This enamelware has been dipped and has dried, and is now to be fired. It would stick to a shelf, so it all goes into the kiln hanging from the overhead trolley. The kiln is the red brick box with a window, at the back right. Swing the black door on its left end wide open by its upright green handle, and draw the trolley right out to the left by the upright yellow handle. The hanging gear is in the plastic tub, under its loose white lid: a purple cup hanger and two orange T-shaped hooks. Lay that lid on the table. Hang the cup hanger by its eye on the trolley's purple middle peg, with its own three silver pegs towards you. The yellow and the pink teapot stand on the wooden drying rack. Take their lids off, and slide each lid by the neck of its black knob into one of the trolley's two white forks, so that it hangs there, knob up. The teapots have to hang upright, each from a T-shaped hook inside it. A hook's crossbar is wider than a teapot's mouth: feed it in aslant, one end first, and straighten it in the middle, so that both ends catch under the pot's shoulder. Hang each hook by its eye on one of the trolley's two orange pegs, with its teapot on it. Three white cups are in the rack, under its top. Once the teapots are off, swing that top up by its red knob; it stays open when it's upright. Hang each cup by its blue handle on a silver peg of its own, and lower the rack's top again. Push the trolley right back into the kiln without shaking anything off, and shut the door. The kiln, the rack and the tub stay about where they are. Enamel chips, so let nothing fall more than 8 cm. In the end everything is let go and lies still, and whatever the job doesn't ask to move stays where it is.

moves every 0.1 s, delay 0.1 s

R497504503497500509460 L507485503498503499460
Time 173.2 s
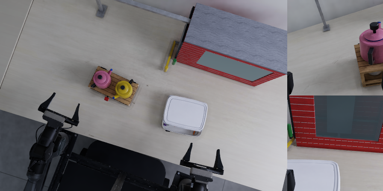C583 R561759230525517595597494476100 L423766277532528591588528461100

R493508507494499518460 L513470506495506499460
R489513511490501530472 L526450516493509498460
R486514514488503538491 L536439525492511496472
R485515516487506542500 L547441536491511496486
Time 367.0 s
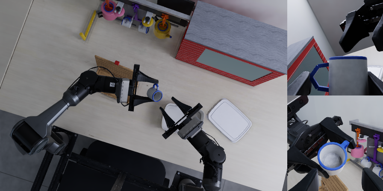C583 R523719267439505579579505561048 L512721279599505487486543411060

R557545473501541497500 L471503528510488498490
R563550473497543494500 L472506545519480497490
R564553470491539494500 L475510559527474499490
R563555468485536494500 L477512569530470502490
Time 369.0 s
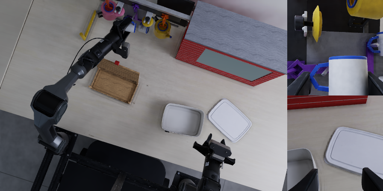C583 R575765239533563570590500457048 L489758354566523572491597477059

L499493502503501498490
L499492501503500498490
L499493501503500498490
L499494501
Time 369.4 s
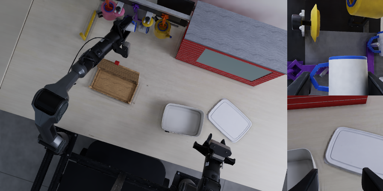C583 R575765239534563570590500457048 L489758355566522572492597478059

L500495500
L499497500
hold
hold
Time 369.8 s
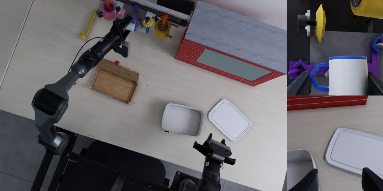C583 R575765239534563570590500457048 L489756355566520572493598480059

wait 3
L500502503
L501505507
L502505510
L504505512
L505505512
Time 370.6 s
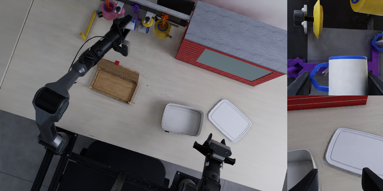C583 R575765239534563570590500457048 L489758357566520573493598480059

L506504512
L505506510
L504508507500500500490
L502507504
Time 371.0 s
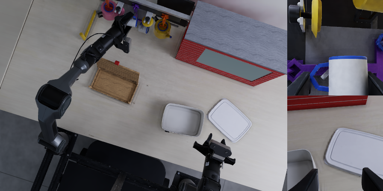C583 R575765239534563570590500457048 L490759360566519573494598481059

L502505503
L502501502
L502499502
L502499501
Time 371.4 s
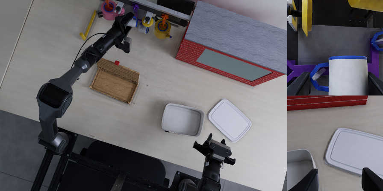C583 R575765239534563570590500457048 L490760360566519573493598480059

L502499501
hold
hold
hold
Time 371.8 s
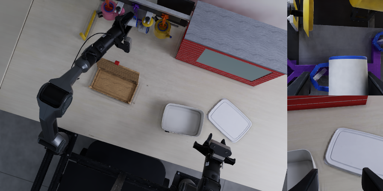C583 R575765239534563570590500457048 L490760361566519573493598480059

hold
hold
L500500500500500500516
L500500500500500500516
L500500500500500500511
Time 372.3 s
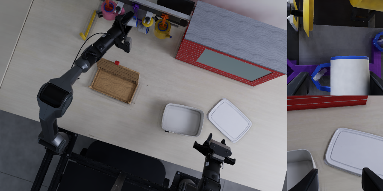C583 R575765239534563570590500457048 L490760361566519573493598481073

hold
hold
hold
hold
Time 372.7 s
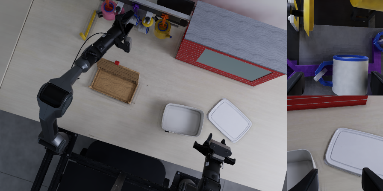C583 R575765239534563570590500457048 L490760361566519573494598481074

hold
hold
L494498493
L487496486
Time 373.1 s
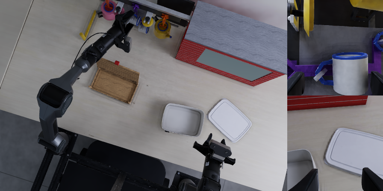C583 R575765239534563570590500457048 L490760361566519573494598480074

L483490481
L481482481
L483467482500499499500
L487456483498499498500
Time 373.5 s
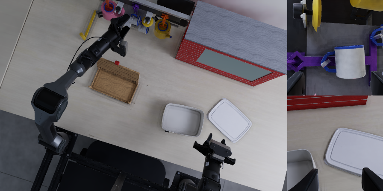C583 R575765239534563570590500457048 L485755355566518573495598481074

L489460474491496487500
L489469466484492478500
L489482461479489470500
L490489460476487466500
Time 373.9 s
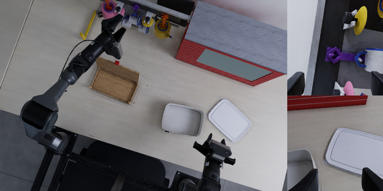C583 R575765239534563570590500457048 L482742347564513575512596473074

L489494460476486465500
L488495459477486464500
L488501458476486464500
L487508457475486465500
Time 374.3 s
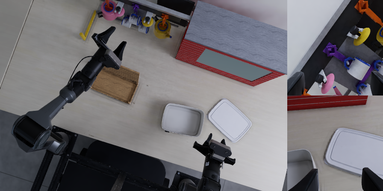C583 R575765239534563570590500457048 L478740332555511583555570454074

L487521457473485468500
L486531456471485470500
L486540454469483473500
L485546453468482475500
